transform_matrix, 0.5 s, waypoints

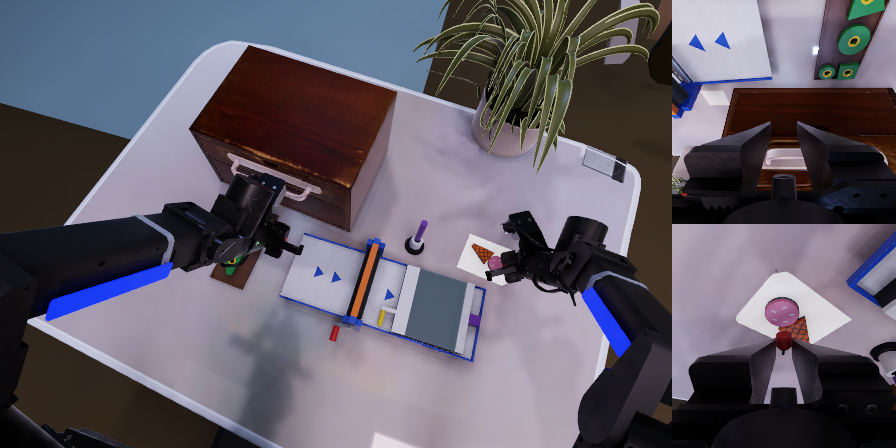R 550 -280 60, 35 23 -91, -52 85 1, 15. L 426 184 167, 49 -4 -87, 9 100 0, 27. Camera 225 -25 803, 36 14 -92, 32 -95 -2
right matrix: -0.778 -0.524 0.346 0.550 -0.472 0.852 0.227 -0.280 -0.414 0.013 -0.910 0.060; gripper: 0.015
left matrix: -0.866 0.090 0.491 0.426 0.078 0.996 -0.045 0.184 -0.493 0.000 -0.870 0.167; gripper: 0.027

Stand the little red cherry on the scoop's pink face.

right matrix: -0.776 -0.520 0.357 0.556 -0.471 0.854 0.220 -0.279 -0.419 0.002 -0.908 0.044; gripper: 0.007
left matrix: -0.866 0.090 0.492 0.426 0.078 0.996 -0.044 0.184 -0.494 0.001 -0.869 0.168; gripper: 0.028
